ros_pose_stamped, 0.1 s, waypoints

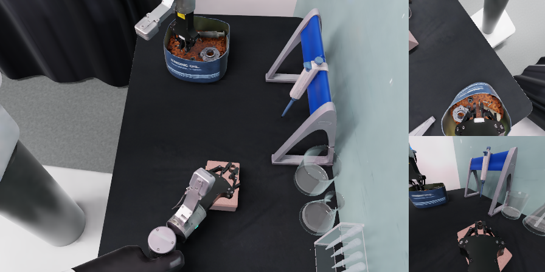R 558 69 68, 53 83 -16, 85 -53 1, 15. L 393 419 117, -3 -6 -100, -86 52 0, 13. Camera 533 -286 888, -6 48 -88, 99 12 0
right_pose: {position: {x: 0.5584, y: 0.0691, z: 0.0677}, orientation: {x: -0.666, y: -0.369, z: -0.569, w: 0.311}}
right_gripper: {position: 0.0148}
left_pose: {position: {x: 0.3927, y: 0.4192, z: 0.1172}, orientation: {x: 0.491, y: -0.871, z: 0.019, w: 0.029}}
left_gripper: {position: 0.0130}

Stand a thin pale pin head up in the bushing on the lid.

right_pose: {position: {x: 0.5581, y: 0.0689, z: 0.0681}, orientation: {x: -0.669, y: -0.370, z: -0.565, w: 0.310}}
right_gripper: {position: 0.0000}
left_pose: {position: {x: 0.3891, y: 0.4184, z: 0.1074}, orientation: {x: 0.488, y: -0.872, z: 0.016, w: 0.030}}
left_gripper: {position: 0.0118}
